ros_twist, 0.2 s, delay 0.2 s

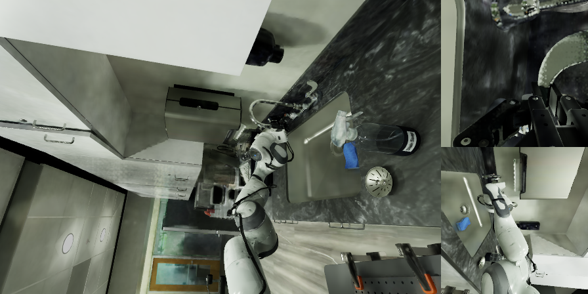R 913 237 58, 82 10 -56, 56 -7 82, 16. Camera 130 -600 555, 54 83 -14, 2 -18 -98

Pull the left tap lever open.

twist: {linear: {x: -0.020, y: -0.008, z: 0.001}, angular: {x: -0.22, y: 0.00, z: 0.17}}
gripper: {position: 0.000}
